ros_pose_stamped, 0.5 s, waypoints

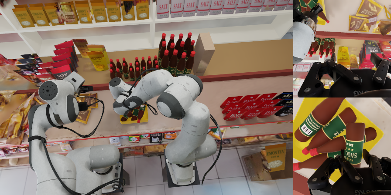R 371 111 72, -5 -3 -100, -59 81 0, 51. L 349 305 411, 51 -1 -86, -4 100 -3, 88. Camera -161 -16 1234, 47 -3 -88, -8 -100 -1
right_pose: {position: {x: 0.3709, y: 0.1113, z: 0.0724}, orientation: {x: 0.312, y: -0.950, z: 0.009, w: 0.029}}
right_gripper: {position: 0.0507}
left_pose: {position: {x: 0.3491, y: 0.3048, z: 0.4106}, orientation: {x: -0.023, y: 0.965, z: -0.010, w: 0.262}}
left_gripper: {position: 0.0876}

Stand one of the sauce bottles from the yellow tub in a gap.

right_pose: {position: {x: 0.3713, y: 0.1107, z: 0.0722}, orientation: {x: 0.311, y: -0.950, z: 0.008, w: 0.028}}
right_gripper: {position: 0.0071}
left_gripper: {position: 0.0449}
